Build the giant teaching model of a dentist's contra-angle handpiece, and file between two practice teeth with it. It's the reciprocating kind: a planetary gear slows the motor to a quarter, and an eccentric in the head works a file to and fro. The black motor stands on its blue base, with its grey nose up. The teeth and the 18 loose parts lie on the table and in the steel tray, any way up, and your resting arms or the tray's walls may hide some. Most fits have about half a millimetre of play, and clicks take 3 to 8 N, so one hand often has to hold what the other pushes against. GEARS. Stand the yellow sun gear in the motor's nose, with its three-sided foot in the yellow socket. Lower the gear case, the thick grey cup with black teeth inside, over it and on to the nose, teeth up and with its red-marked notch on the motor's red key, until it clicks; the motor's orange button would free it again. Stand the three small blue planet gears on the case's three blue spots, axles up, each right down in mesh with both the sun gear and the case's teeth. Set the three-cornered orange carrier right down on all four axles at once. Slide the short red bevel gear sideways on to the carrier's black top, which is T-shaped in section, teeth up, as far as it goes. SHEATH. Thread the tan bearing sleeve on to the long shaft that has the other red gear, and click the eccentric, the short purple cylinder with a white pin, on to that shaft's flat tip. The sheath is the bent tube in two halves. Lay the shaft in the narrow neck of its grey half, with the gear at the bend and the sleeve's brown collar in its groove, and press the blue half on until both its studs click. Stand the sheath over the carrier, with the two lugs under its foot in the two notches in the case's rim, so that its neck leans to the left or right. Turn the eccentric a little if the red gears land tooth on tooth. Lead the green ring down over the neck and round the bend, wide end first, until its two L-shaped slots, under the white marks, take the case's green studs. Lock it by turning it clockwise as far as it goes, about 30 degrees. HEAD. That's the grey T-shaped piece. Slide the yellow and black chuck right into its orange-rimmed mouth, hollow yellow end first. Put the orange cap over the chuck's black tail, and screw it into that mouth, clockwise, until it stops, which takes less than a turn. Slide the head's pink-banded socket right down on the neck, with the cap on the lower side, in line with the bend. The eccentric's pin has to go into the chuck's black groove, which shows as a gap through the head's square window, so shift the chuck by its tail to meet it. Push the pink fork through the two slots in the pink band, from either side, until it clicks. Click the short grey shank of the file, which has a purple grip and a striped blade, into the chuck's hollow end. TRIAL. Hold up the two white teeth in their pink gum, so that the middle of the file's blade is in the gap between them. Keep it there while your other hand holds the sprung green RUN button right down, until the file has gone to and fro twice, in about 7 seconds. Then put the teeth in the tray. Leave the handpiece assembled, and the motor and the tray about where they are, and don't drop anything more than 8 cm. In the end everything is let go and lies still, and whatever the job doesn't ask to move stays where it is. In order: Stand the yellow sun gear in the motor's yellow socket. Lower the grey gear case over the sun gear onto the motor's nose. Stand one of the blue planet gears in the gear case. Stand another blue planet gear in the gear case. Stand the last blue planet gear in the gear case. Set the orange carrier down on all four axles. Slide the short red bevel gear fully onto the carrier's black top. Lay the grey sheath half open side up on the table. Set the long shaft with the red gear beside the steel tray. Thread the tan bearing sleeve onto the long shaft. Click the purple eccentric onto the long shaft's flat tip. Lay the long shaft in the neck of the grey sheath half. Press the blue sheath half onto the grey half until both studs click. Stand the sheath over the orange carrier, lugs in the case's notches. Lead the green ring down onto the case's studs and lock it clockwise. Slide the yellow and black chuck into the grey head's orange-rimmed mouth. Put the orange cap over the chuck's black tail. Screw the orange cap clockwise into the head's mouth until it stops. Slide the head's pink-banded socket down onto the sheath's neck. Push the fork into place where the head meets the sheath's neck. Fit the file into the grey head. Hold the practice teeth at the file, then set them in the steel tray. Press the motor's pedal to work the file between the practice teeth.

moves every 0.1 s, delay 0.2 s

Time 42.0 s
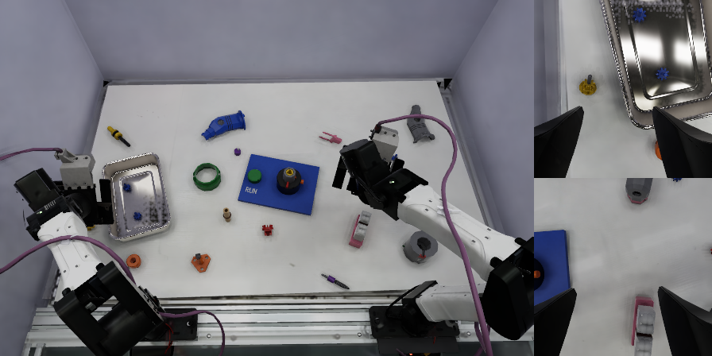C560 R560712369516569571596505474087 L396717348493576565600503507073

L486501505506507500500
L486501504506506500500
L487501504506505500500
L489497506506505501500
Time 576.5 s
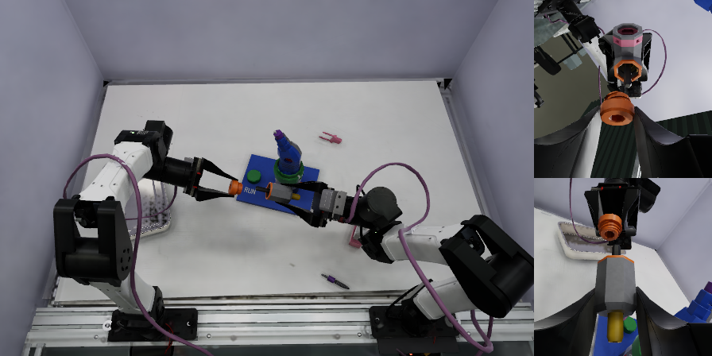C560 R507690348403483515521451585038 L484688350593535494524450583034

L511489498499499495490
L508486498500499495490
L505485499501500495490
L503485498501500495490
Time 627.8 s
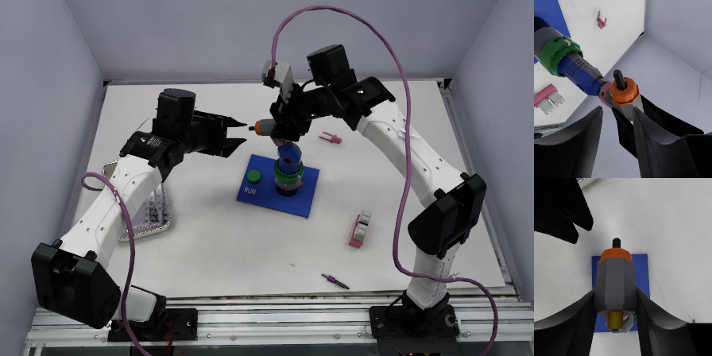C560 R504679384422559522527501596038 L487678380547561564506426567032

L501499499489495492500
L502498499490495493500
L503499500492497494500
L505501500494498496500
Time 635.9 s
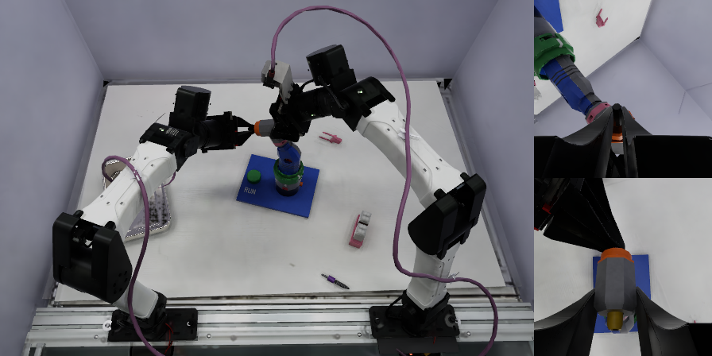C560 R503679384422558521527501596038 L492685387549564559491437577010

L503495502
L499487499502500498500
L494482495502500498500
L488474488502500498500
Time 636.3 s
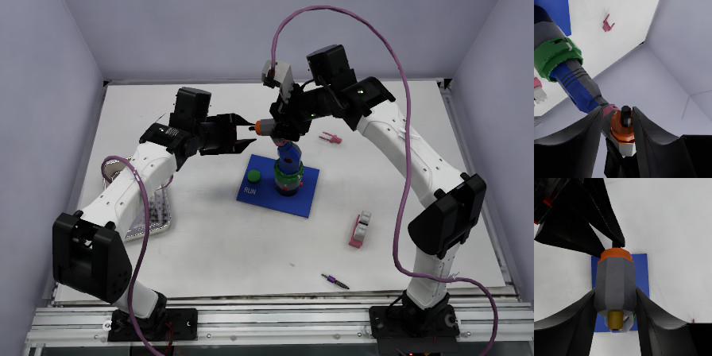C560 R504679384422559522528500596038 L491687386547567557493439579031

L482468483502500498500
L479464479502500498500
L478463477
L486472484
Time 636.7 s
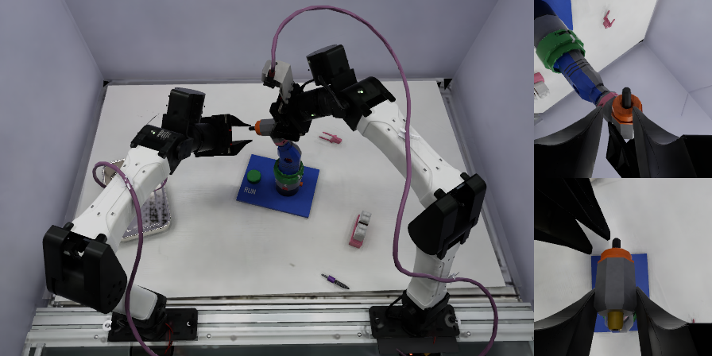C560 R504679384422559522528500596038 L488682381547567558492438578031

L494481491501502498500
L500490498
L501494502
L501492503
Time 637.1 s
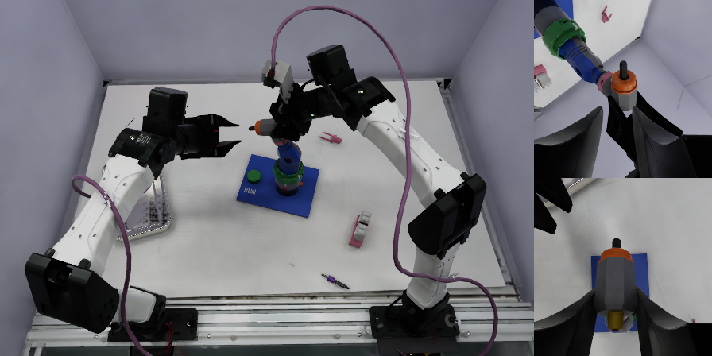C560 R504679384422559522528500596038 L483675376546566559492437577031

L502491504501501497500
L502492505
L502496504
L501500503
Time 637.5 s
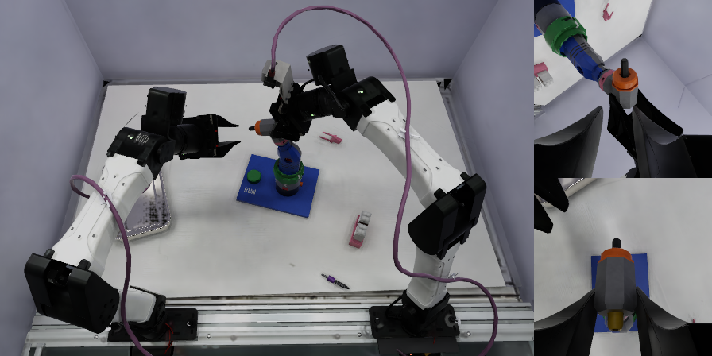C560 R504679384422559522528500596038 L483674376548566558492437577031

L500501502
L500500502
hold
hold
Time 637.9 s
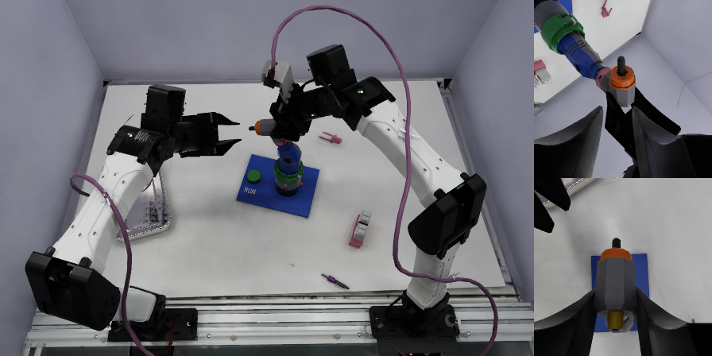C560 R504679384422559522528500596038 L484674376549566558492438578031

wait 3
R500501500
R500502500501500500490
R501503499
R501505499
R503507499
R503509499
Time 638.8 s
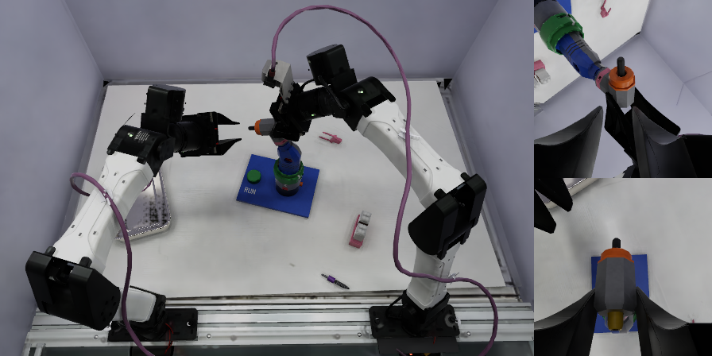C560 R503678384422558522527500596038 L484674376549565558492437577031

R503510499
R503511499
R503510499
R503509499
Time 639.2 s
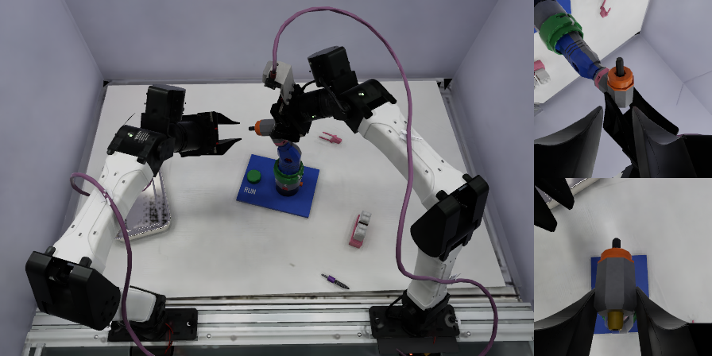C560 R504679384421558523527500596038 L484673376549565558492437577031

R502508499
R502508499
R502508499
R502507500
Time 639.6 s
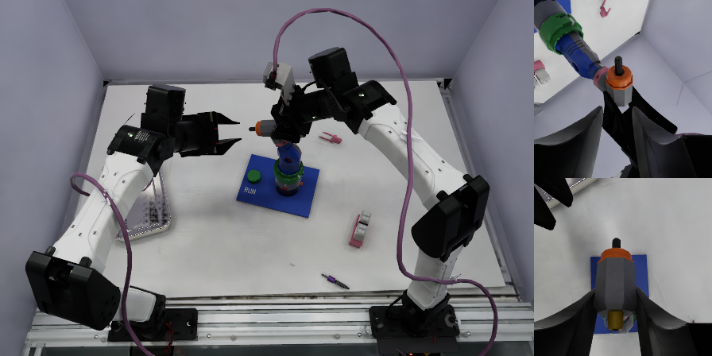C560 R504679384421557523527499596038 L484673376549565558492437577031

R501505500
R501503500
R501503499
R500503500
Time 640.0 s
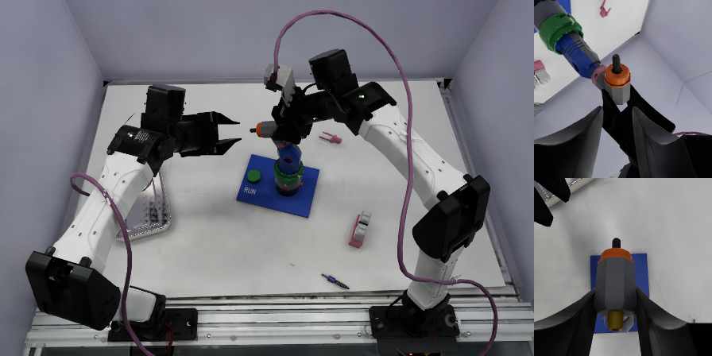C560 R504680384422558523527499596038 L484673376549565558492437577031

R500503500
R501503500
R500503500
R500503500
R500503500
R500503500
R501503500
R500502500
R500501500
R500501500500500500515
R500501500500500500515
R500501500500500500514
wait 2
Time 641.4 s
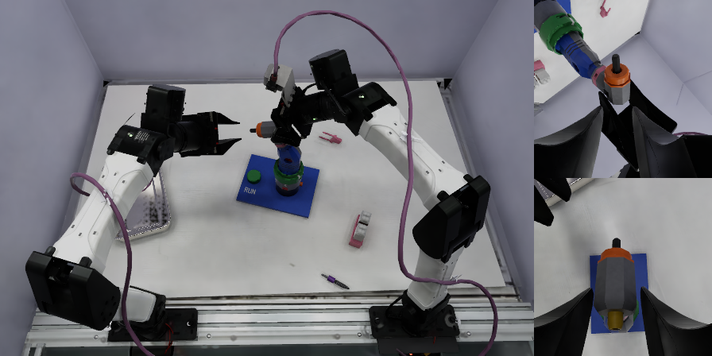C560 R504680384421558523527499596051 L484673376549565558492437577031

hold
hold
hold
hold
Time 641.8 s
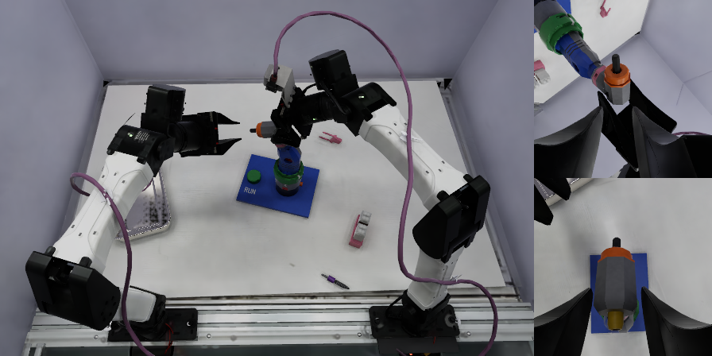C560 R504681384422558523527499596051 L484673376549565558492437577031

R496493500
R492487500
R489477502
R486470504
R483472503497500498500
R482479499494500496500
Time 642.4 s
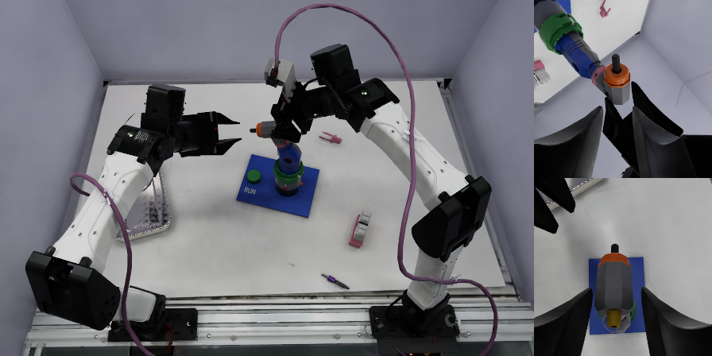C560 R503674385420555525527497596051 L484673376549565558492437577031

R488494496493501495500
R496509493491502494500
R502518491491503494500
R501514495493503495500
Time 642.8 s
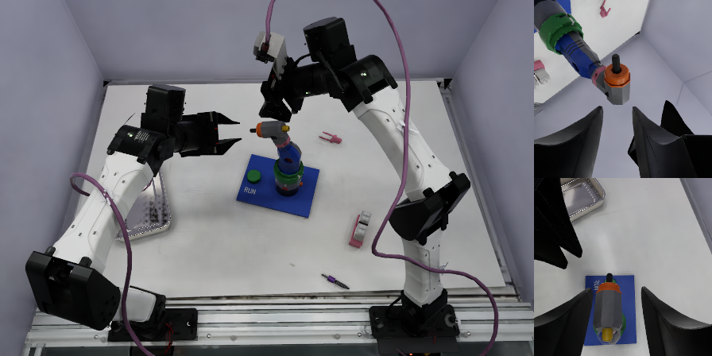C560 R498663387418552525525494597051 L484673376549565558492437577031

R499511497495503497500
R498510498496502497500
R497508499497502498500
R497507499498501498500
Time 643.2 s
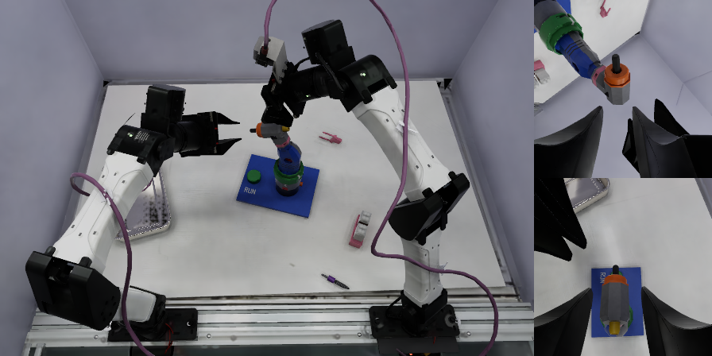C560 R499665386420556523526497596051 L484673376549565558492437577031

R498504501
hold
R500496501
R501496500
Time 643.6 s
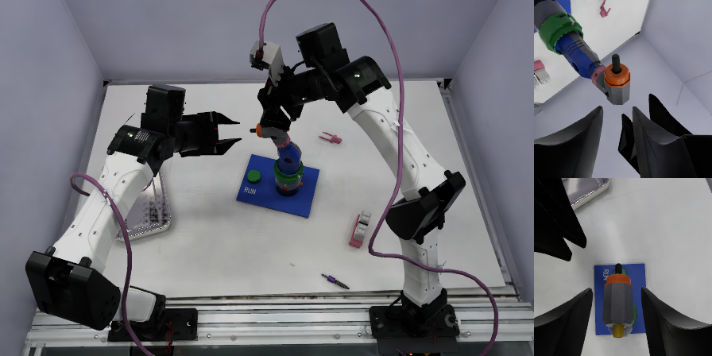C560 R498668385422559522528500596051 L484673376549565558492437577031

R501496500
R501497500
R501497500
R500497500
R501497500
R500498500
R500497500
R513505496500498500534
R526511492500496499534
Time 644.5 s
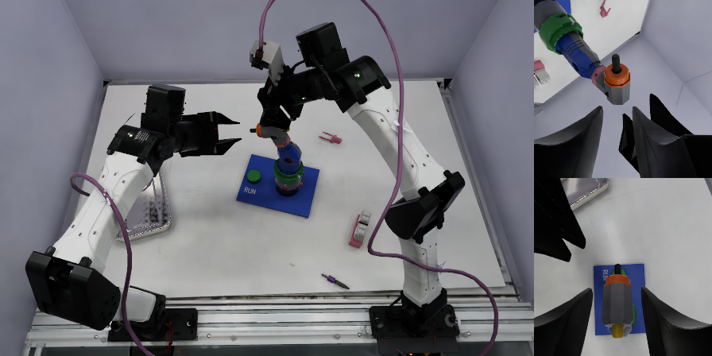C560 R498668385422559523528499596051 L484673376549565558492437577031

R536516489500495498524
R539511496503493500500
R537509502506491502500
R532515504505489502500
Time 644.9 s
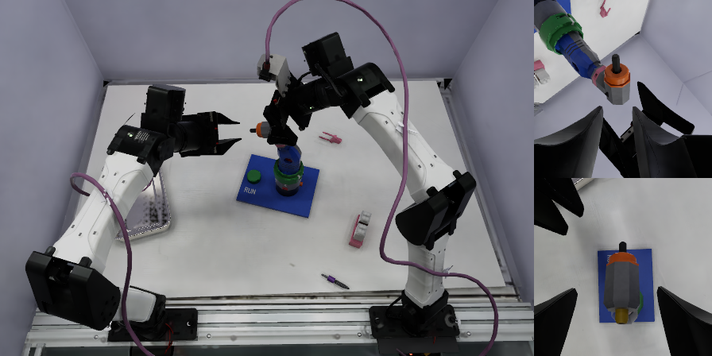C560 R505675382425563518526503596085 L484673376549565558492437577031

R530523506503489502500
R529526508503490502500
R528525508503490503500
R528523509503491504500
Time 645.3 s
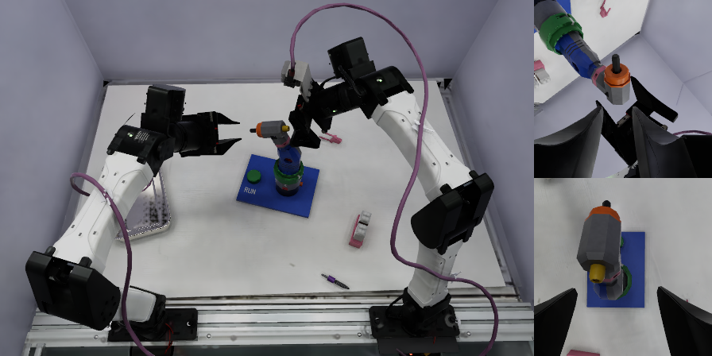C560 R517682385425564515522502598085 L484673376549565558492437577031

R527521510504492505500
R526523510503492506500
R525528511502494506500
R524530513502494506500
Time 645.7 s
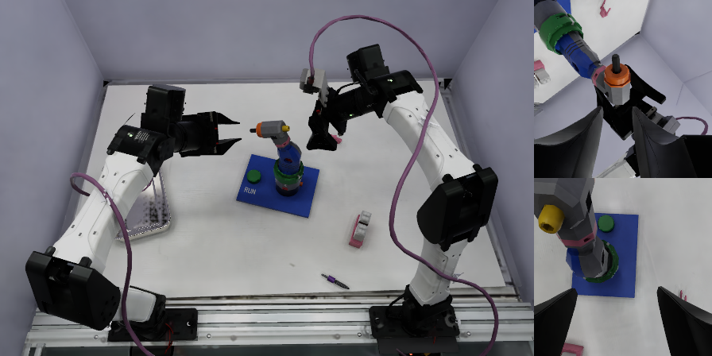C560 R527690390424564513518501598085 L484673376549565558492437577031

R523533514501495506500
R522537517500496506500
R522541518499497506500
R521541518499497506500
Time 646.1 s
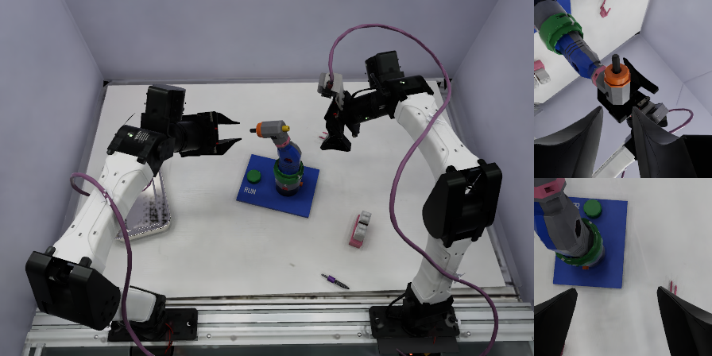C560 R535697395422561514517499599085 L484673376549565558492437577031

R521541518499498506500
R521539519499499506500
R520538519499499506500
R518539521499499505500
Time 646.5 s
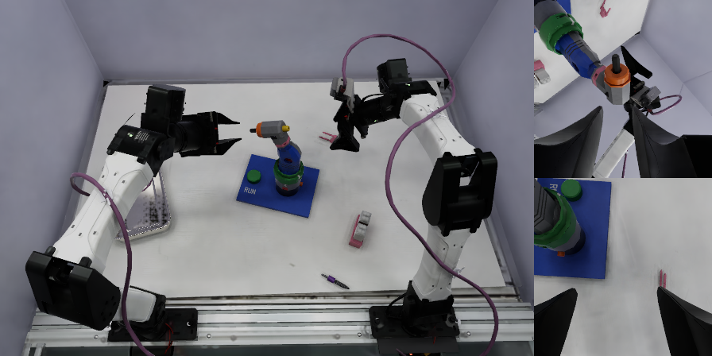C560 R543708402421559515518499598085 L484673376549565558492437577031

R516537522499499505500
R513531523500499505500
R509520519501499505500
R503513518501499505500
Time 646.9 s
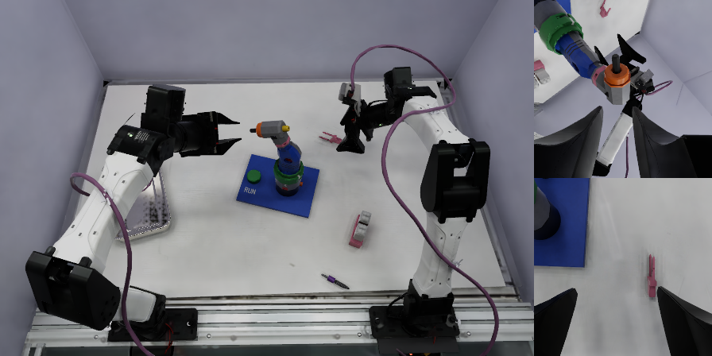C560 R550720409420558516520501598085 L484673376549565558492437577031

R499509516501498505500
R496508516500497505500
R496510512499497504500
R496510507498497504500
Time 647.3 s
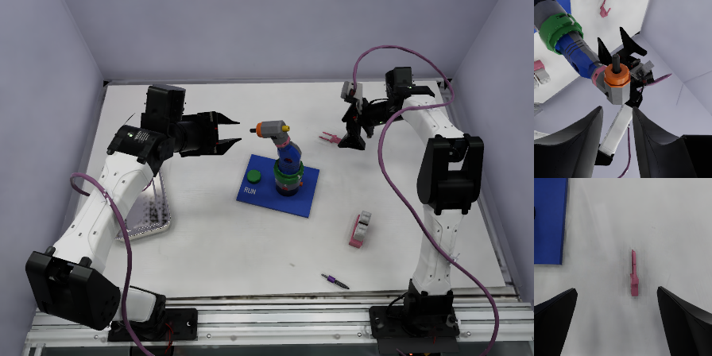C560 R552724416420557518521498598085 L484673376549565558492437577031

R497510502496498504500
R497509501496498504500
R497509501496498504500
R497510500495498504500
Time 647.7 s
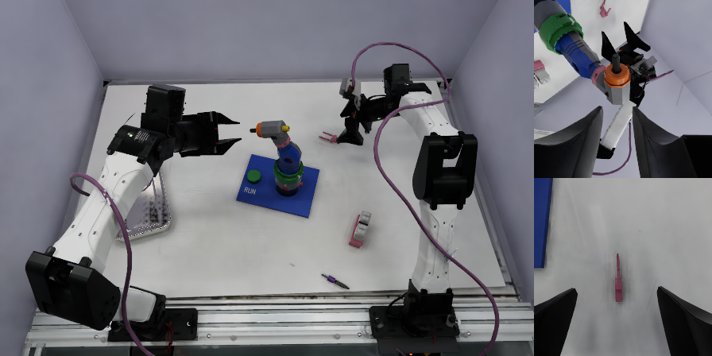C560 R551725421420556519520496598085 L484673376549565558492437577031

R498510498495498504500
R498508495495498504500
R498507493495498504500
R498506492495498504500
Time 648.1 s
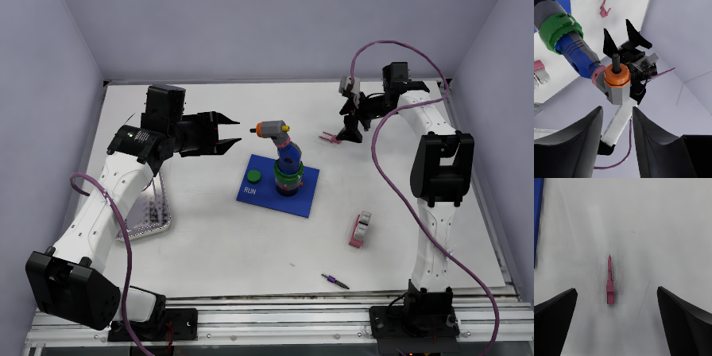C560 R551726423420556519520495598085 L484673376549565558492437577031

R498506493495498504500
R498506493495498504500
R498506494496498503500
R499504494497499502500
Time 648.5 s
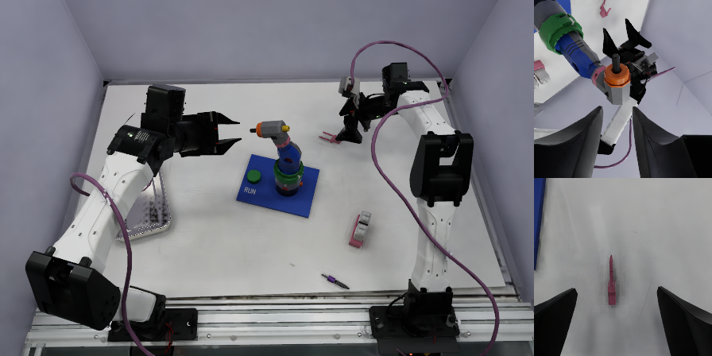C560 R551727423419556518519497598085 L484673376549565558492437577031

R499501497
hold
hold
hold
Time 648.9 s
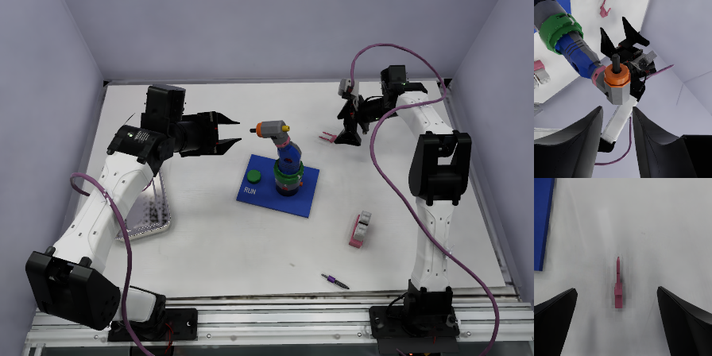C560 R550728421417554515518500598085 L484673376549565558492437577031

hold
R502511500499500500460
R504519501499500500460
R504523501498500500460
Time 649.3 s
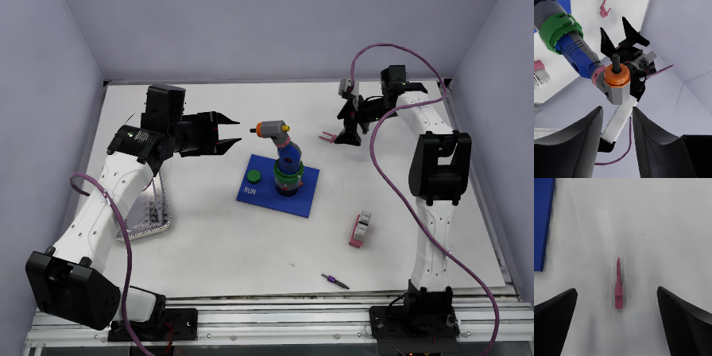C560 R550728421417554515518500598079 L484673376549565558492437577031

R504528501498501500485
R503528501499501500490
R502524502
R502520503
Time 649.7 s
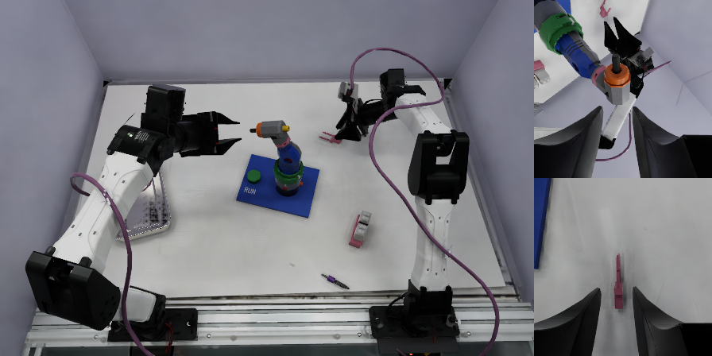C560 R550733421417554514518502598033 L484673376549565558492437577031

R502517503
R502517502
R502515502
R502516502
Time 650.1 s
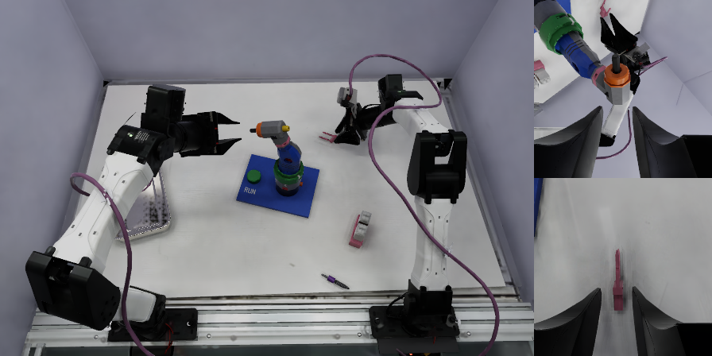C560 R550737421417554514518502598033 L484673377549565558492437577031

R502517501
R502516500
R502513500
R502510500
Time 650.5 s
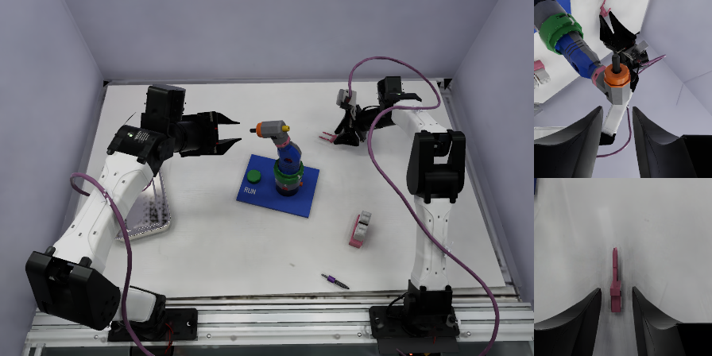C560 R550739421417554514518501598033 L484673377549565558492437577031

R502508500
R502508500
R502508500
R502507500
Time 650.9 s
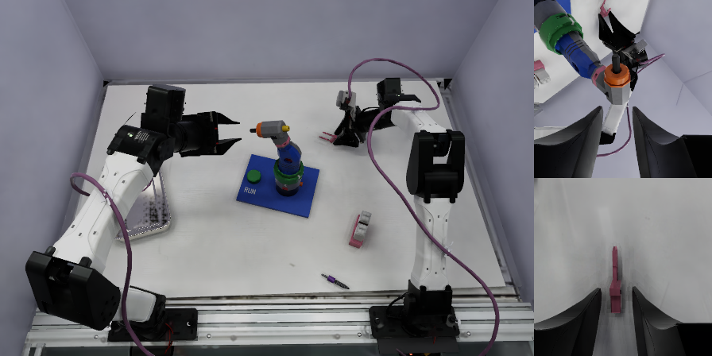C560 R550740421417554514518501598033 L484673377549565558492437577031

R501505500
R500503500
hold
hold
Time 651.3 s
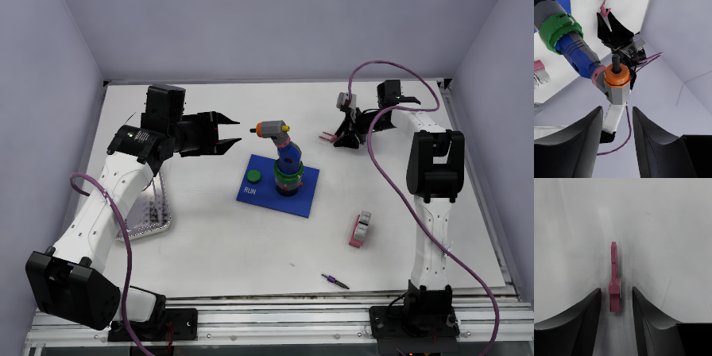C560 R551742421417554514518502598033 L484673377549565558492437577031

hold
hold
R500500500499500500467
R500500500499500500467
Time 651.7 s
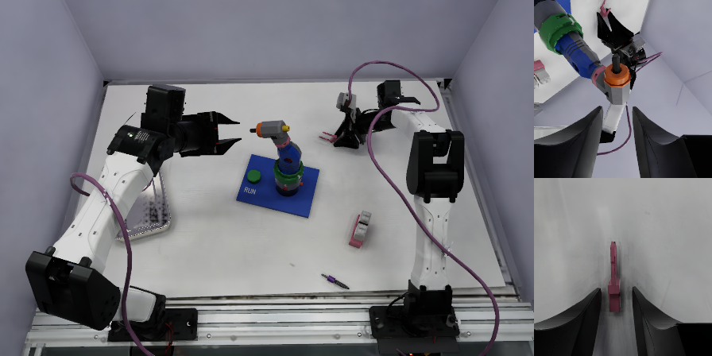C560 R551742421417554515518501598033 L484673377549565558492437577031

R500499500499500500480
R500499500500500500492
R500499500500500500492
R500499500500500500492
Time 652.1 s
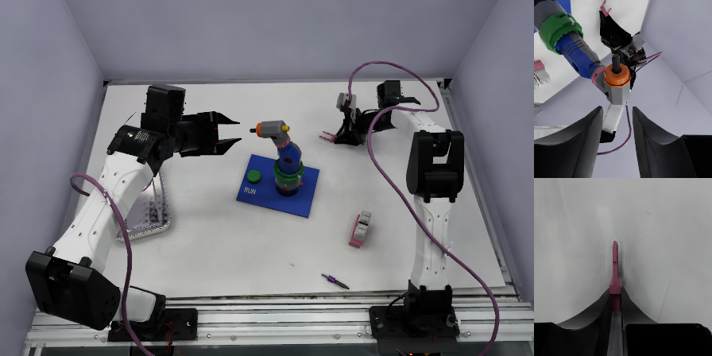C560 R551742421417554514518502598009 L484673377549565558492437577031

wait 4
R500489500 L506504502501504495528
R500478500 L513507505502508490528
R502467496499506497492 L517510507503511486520
R504458492500511495492 L519512507503512485500
R506454486500519493492 L519508506503512485500
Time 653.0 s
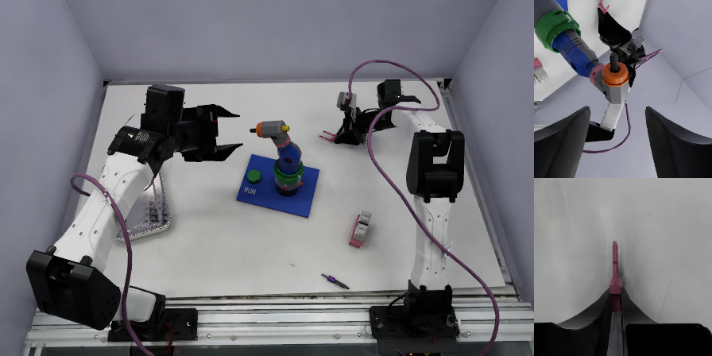C560 R551741421417554514518503598009 L485674377552563558491437577058

R508446489504524491492 L519503504504512486500
R505445494507528492492 L517500503504511487500
R501451497508530494492 L514501502504510488500
R498460496507531497492 L512502501503509490500
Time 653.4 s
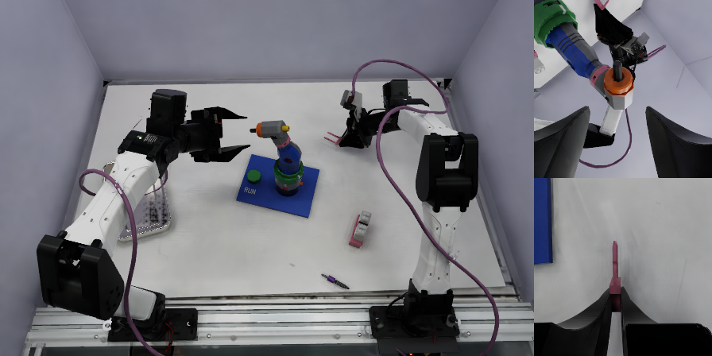C560 R553733413423559522533509594009 L489678380564555553491436577059

R497465496506532500491 L510502500502508491500
R497464498507533503492 L508501499501507493500
R497462498508533505492 L505502498501505495500
R495460498509532508492 L503502497500504496500
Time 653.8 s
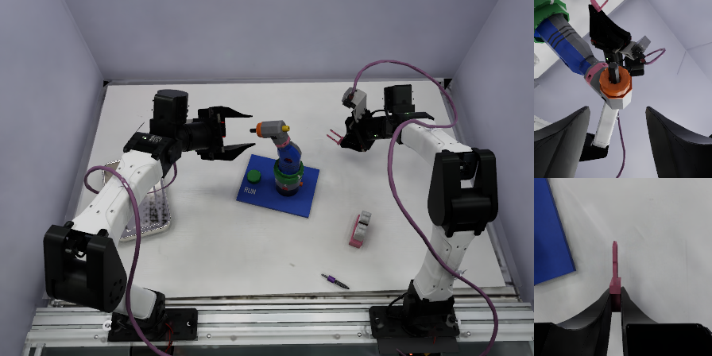C560 R552725407432562539556509582009 L492678381571549551491435575059

R495459497509532510491 L502503497500503497500
R494459496509532512491 L502504496499503498500
R493460495509531514491 L502505497499502498500
R492460494508530516491 L502504497
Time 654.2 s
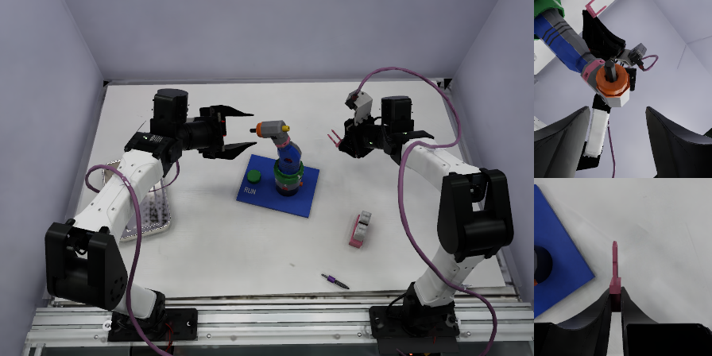C560 R550720401441559555575514565009 L492678381573547550491434575059

R492461493508530518491 L501503498
R492461492507529520491
R491461491507528521491
R490460489506527522491
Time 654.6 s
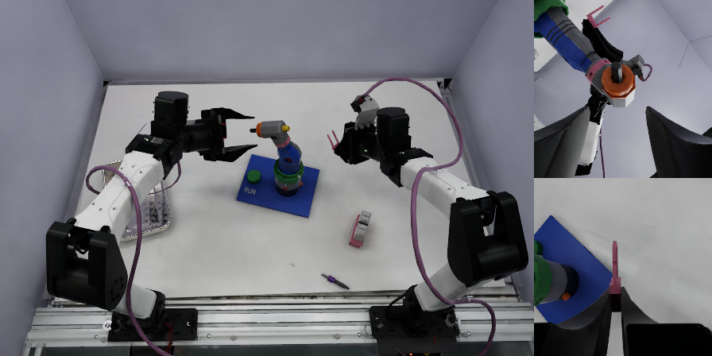C560 R547715394449554567585525545009 L493679380574546548491435575059

R489460488505527523491
R488461485504526524491
R488463484503525525491
R486465482502524526491
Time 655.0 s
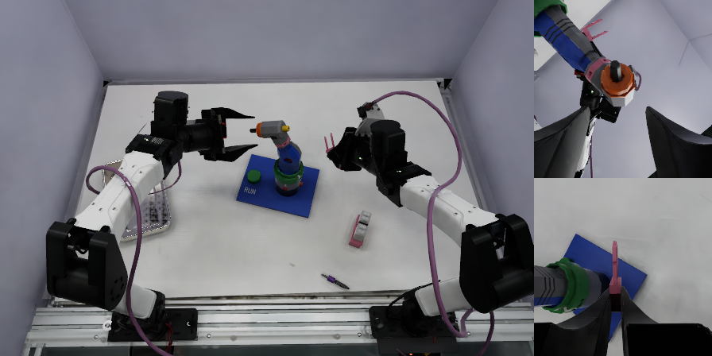C560 R541709387454548575587542527009 L493678380575545548491435575059

R485465480501523527491
R483466478500522528491
R482466476499520528491
R491474484500517522491
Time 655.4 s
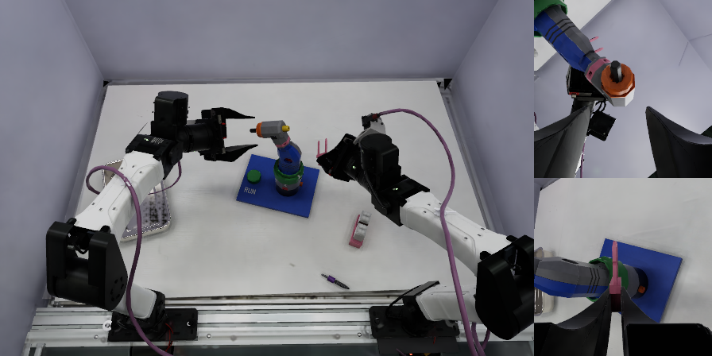C560 R533702379456542579578561511009 L493679380575546548491435575059

R490478484498515520491
R489481482497514519491
R488483482498512516491
R484480480498510517491
